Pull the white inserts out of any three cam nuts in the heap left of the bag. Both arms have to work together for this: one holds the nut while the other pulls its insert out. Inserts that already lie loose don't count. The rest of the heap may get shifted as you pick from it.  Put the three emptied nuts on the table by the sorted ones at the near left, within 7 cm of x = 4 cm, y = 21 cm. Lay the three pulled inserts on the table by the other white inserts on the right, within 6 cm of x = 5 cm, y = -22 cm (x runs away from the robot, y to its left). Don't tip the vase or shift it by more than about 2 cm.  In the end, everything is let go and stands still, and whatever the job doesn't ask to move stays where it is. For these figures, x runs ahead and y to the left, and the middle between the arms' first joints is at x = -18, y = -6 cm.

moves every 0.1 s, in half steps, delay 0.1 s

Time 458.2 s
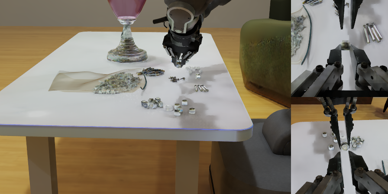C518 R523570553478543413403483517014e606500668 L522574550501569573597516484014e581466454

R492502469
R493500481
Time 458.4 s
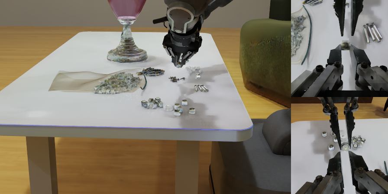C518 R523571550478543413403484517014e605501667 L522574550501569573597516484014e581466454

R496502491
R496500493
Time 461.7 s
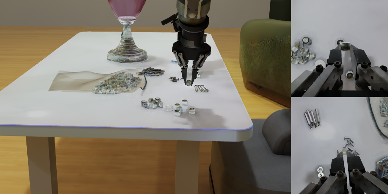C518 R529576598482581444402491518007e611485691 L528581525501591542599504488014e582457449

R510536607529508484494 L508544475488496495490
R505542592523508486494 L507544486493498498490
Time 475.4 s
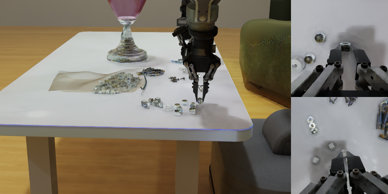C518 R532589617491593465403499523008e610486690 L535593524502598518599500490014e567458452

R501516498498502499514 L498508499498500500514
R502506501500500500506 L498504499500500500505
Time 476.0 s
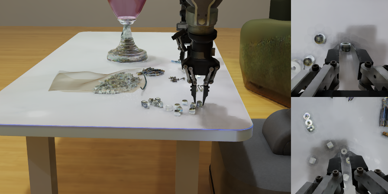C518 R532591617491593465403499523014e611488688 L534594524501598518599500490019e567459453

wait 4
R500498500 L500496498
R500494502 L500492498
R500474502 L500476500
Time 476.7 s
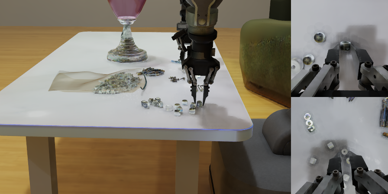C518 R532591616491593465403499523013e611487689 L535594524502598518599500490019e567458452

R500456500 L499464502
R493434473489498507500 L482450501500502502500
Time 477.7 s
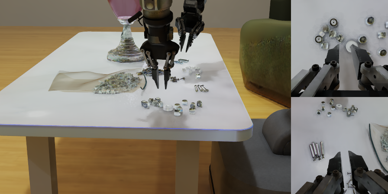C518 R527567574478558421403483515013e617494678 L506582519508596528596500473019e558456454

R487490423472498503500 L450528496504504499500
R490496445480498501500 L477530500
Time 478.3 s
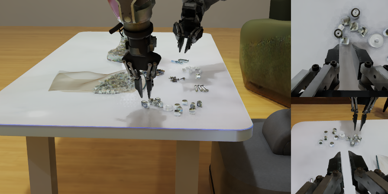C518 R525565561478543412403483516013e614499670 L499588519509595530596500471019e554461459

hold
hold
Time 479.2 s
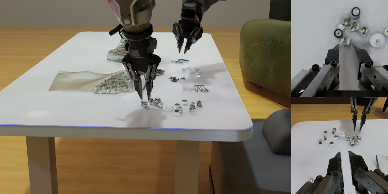C518 R525565561478543413403484516013e614499670 L499590521509595530595501468019e553463460

L503518503
L502516501
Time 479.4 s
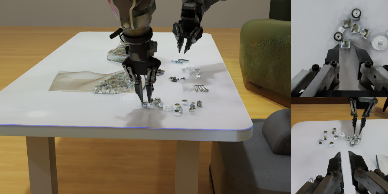C518 R525565561478543413403484516013e614499670 L500591521510595529595500467019e552463461

L503514503
L502510501
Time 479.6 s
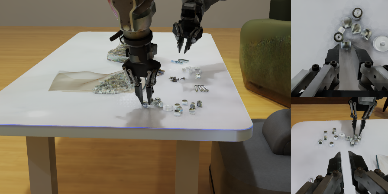C518 R525565561478543413403484516013e614499670 L500593521510595529595500468019e552464462

L502508500
L502504500500500500482
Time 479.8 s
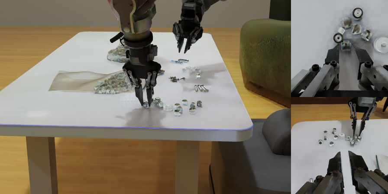C518 R525565561478543413403484516013e614499670 L500594522510595529595500468019e552465462

L502502500500500500482
L502500500500500500487
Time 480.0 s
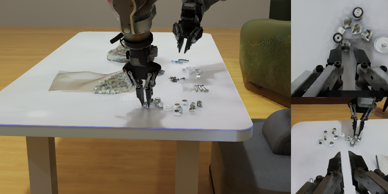C518 R525565561478543413403484516013e614499670 L500594522510595529595500468014e552465462

L502500500500500500487
L502500500500500500487
L502496500
L501494498
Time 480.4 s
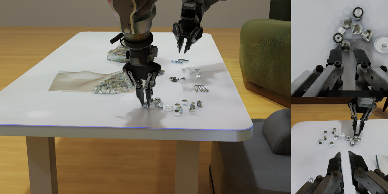C518 R525565561478543413403484516013e614499670 L500594522510595530595501467014e552465462

L498476490
L495460487
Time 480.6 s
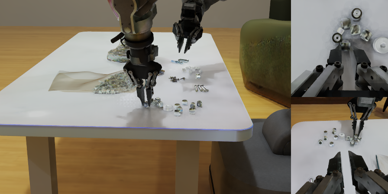C518 R525565561478543413403484516013e614499670 L501593521510595529594500467014e552464461

R499502494 L504442509509496502490
R498504490 L521434534519496503490
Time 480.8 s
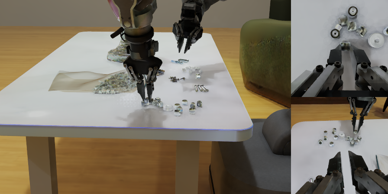C518 R524565561478543413403484516013e614499669 L501589520510595530595501468014e554462459

R496506484 L549446564532494504490
R497510480 L568458588538492505490
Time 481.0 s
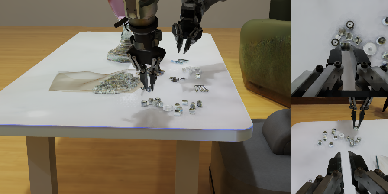C518 R524566559478543413403484516013e613499668 L504581527506591542596507471014e559458455

R496512476 L576470588535492501490
R496512474 L566474582533492502490e548504488
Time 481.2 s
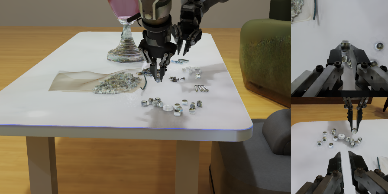C518 R524567557478543413403484516013e612500666 L512578536504584554596511476014e564457453

R496510476 L552478565527494501490e541508492
R495510479 L547482554522494499490
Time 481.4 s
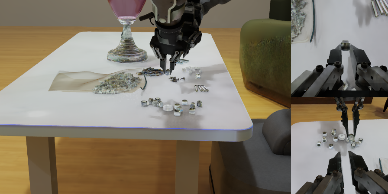C518 R523568555478543412403484516013e611501665 L518576544502578562597514479014e568458452

R496508484 L529484540516494500490
R497506486 L524490529513496501490
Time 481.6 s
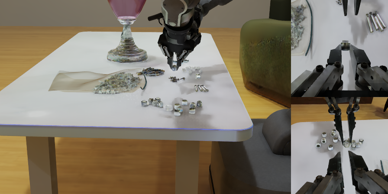C518 R523569553478543412403484516013e610502664 L520575547501575566597516481014e570458451

R500504492 L512494514506498500490
R501502496 L505498503
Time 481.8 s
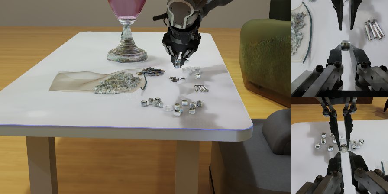C518 R522569552478543412403484516013e610502663 L522574550500572569597517483014e571458451

hold
hold
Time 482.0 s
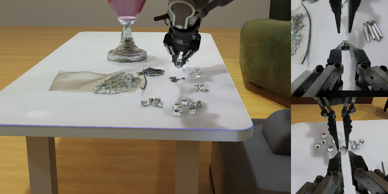C518 R522569552478543412403484516013e610502663 L522574550500572569597516483014e571458451

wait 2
R500506494
R499512486
R498508484
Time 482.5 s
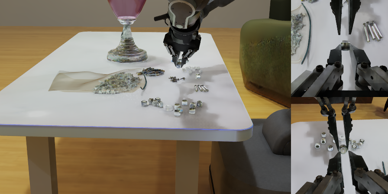C518 R522570551478544413403484516013e610502662 L522574550500572569597516483014e571458451

R497504488
R498502492
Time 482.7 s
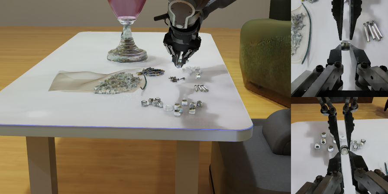C518 R522571550478543413403484516013e609503661 L522574550500572569597516483014e571458451

R499502494
R499500496498500500487e490498511
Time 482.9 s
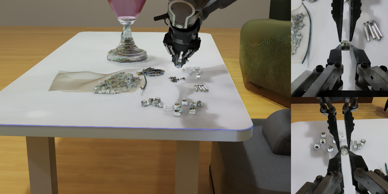C518 R522571549478544413403484516013e609503661 L522574550500572569597516483014e571458451

R500498498498500500487e490498511
R502498500500498502493
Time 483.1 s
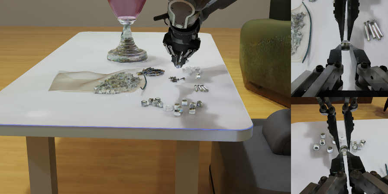C518 R522571549478543413403484517008e608503661 L522574550500572569597516484014e571458451

R502498500500498500494
R502498500500500500493
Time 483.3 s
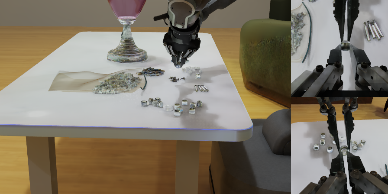C518 R522571549478543413403484516008e608503662 L522574550500572569597516483014e571458451

R503496505
R504494509
R503492514
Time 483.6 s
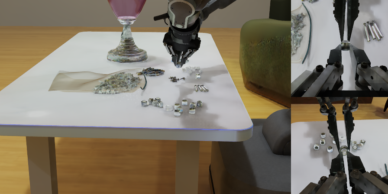C518 R522571550478543413403484517008e608503662 L522573550500572569597516483014e571458451

R504490516
R504490517
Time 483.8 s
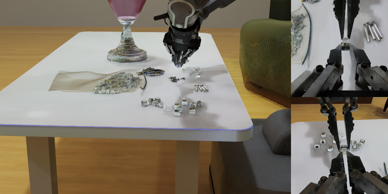C518 R522570551478543413403484517008e608502663 L522573550500572570597517483014e571458451

R504492517
R503496512
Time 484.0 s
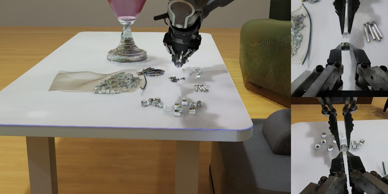C518 R523569553478543412403484517008e609502665 L522573550500572570597517483014e571458451

R501498506
hold
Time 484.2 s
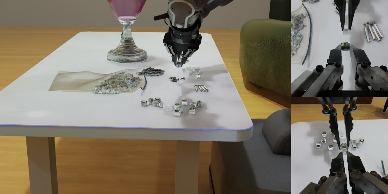C518 R523569553478543413403484517008e610501665 L522573550500572570597517483014e571458451

hold
R501504529508500500493 L506504484494498500490
R503508555516502498493 L513506470487498499490
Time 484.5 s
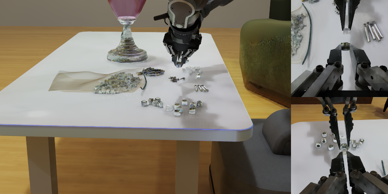C518 R523569555478545413403484516008e610501667 L522574549499573568597516484014e572457451

R504510588524502498493 L524508457483498498490
R508510605530502497493 L529508451481498497490
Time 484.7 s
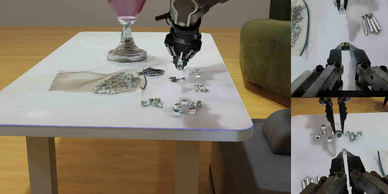C518 R524571561478550416403484516008e611499670 L523575545499576565598515484014e572456450

R507512626535506493493 L536510439474496496490
R510510631537506491493 L539510433470494495490
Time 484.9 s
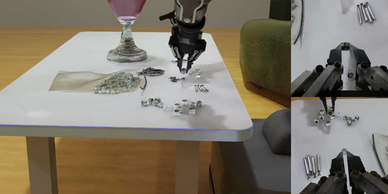C518 R524572572478560423403484516008e613495676 L526576539499582558598513485014e574453448

R509510636538506486493 L541514434471494493490
R508512636537508484493 L540518436473494490490
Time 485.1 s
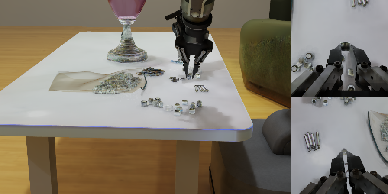C518 R526575590480574436402488516008e614490684 L530578529499589545599508487014e575449446

R505516635535508485493 L534528446477496491490
R508522632535508483494 L528536456482496494490
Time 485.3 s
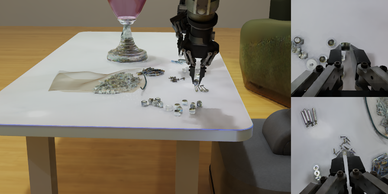C518 R527577604483583446402492518008e614486689 L533581523501593537599504488014e576448446

R506534614531510484493 L520544472486496495490
R500540597525508485493 L514548482493498496490
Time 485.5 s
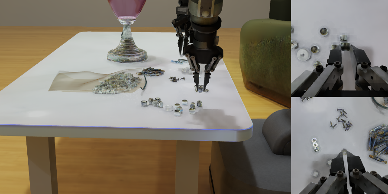C518 R528579613486588455402495520008e613484692 L535584520502594533599502489014e576449446

R502552564516506490493 L507540494e505532511
R498558542509504494493 L504536493e507528511
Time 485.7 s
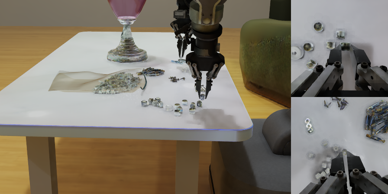C518 R528584623490592463403498523008e611484693 L536590518503595531599501490014e576453448

R504546516 L502524500
R500534506 L500518498
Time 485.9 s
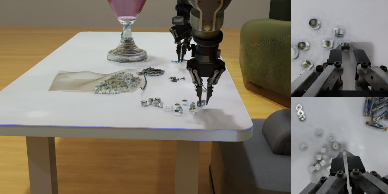C518 R529589625491593464403500523008e610485692 L537593518503595531600500490014e576455449

R498518499500500502514 L498508500498500500514
R500508498500500502506 L500504502500500500505
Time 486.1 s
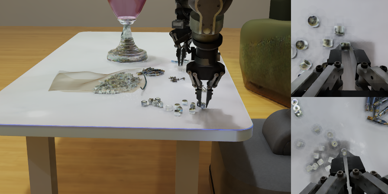C518 R529591625491593464403500523008e609485691 L536593518503595531600500490014e576455449

L501500504
hold
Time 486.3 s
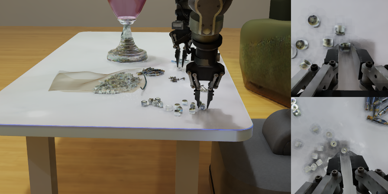C518 R528592625491593464403499523014e610486691 L536594518503595531600500490020e576455449

hold
hold
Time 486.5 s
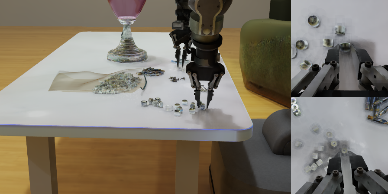C518 R529592625491593464403499523014e610486691 L536594518503595531600500490019e576455449

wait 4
R500496502 L500496500
R501492504 L500492498
R501478510 L500478492
R500466516 L499466486
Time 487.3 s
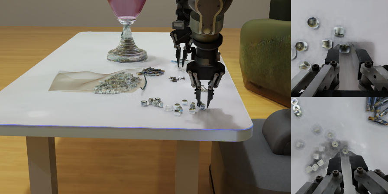C518 R529591625490593464403499523013e610485692 L537593518503595531600500490019e576455449

R504450524 L493450481
R509440529 L488438478502500501500
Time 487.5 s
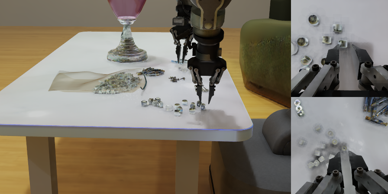C518 R529587627490593464403499523013e611483694 L537589517503595531600500490019e577451447

R517442533502500500532 L483438473507500502527
R520446532502500500532e527464526 L482442471508502500527
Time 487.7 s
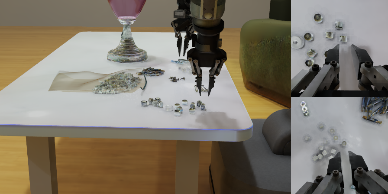C518 R530581629490593464403499523018e613479697 L536583514503594533600500490022e578446445

R521458526500500500523e527470518 L482456471506502500519
R518468522500500500507 L480466476504500501505
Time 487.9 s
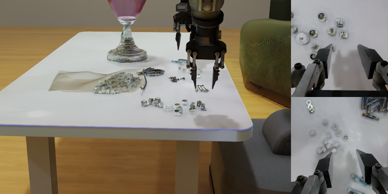C518 R532576632491593464403499523041e615476699 L535577512504593536599500490042e579442444

R512482514 L490482486
R501492506 L492494492
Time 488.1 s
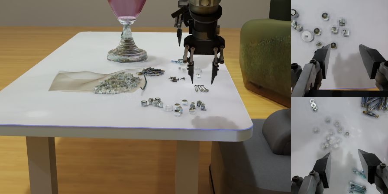C518 R534574634491593465403499523045e617473701 L533574510504593537599500490045e580439443

hold
hold
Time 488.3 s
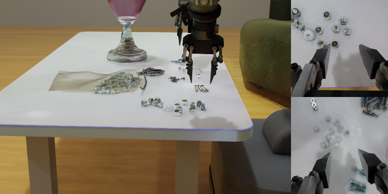C518 R534574634491593465403499523045e617473701 L533574510504593537599500490045e580439443

hold
hold
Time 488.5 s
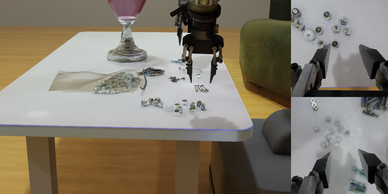C518 R534574634491593465403499523045e617473701 L533574510504593537599500490045e580439443

hold
hold
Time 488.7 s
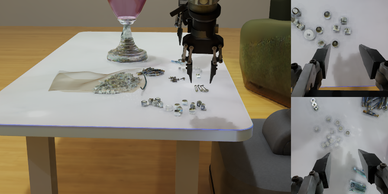C518 R534573634491593465403499523045e617473701 L533574510504593537599500490045e580439443

hold
hold
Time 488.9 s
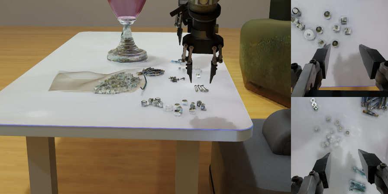C518 R534573634491593465403499523045e617473701 L533574510504593537599500490045e580439443

hold
hold
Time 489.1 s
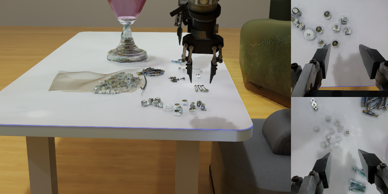C518 R534573634491593465403499523045e617473701 L533574510504593537599500490045e580439443

hold
hold
